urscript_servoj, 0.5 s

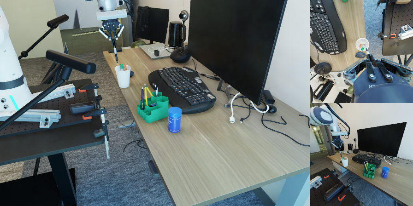R joints 10 -4 11 -139 4 140 -68, 466 189 253, 7 8 -99, -100 6 -7, 12. Camera 335 -1006 599, 24 82 -52, 96 -28 0
servoj([0.1764, -0.0773, 0.1999, -2.4214, 0.0721, 2.4455, -1.1840])
rq_move(220)

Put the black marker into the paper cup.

servoj([0.1708, 0.0708, 0.1975, -2.4524, 0.0609, 2.6452, -1.1882])
rq_move(255)
